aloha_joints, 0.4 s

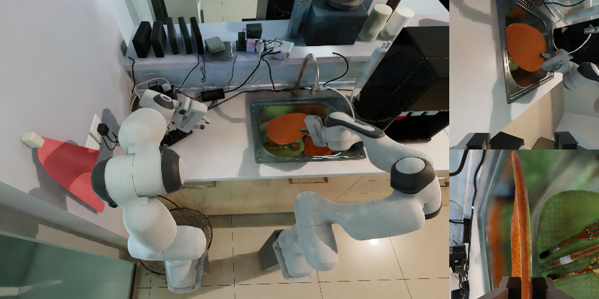R joints -92 57 64 -127 17 152 23, 541 -410 31, 48 69 -54, -31 -44 -84, 7. L joints -6 5 8 -124 -57 100 85, 497 105 225, -17 -83 -54, -11 -53 84, 46. Camera -143 48 1095, 50 -2 -87, -9 -100 -2
[-0.104, 0.095, 0.138, -2.159, -0.997, 1.747, 1.483, 0.59, -1.600, 1.003, 1.111, -2.219, 0.305, 2.661, 0.398, 0.09]

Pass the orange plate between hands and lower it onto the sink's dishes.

[-0.108, 0.071, 0.140, -2.184, -0.961, 1.780, 1.481, 0.58, -1.521, 1.117, 1.019, -2.143, 0.287, 2.694, 0.339, 0.00]
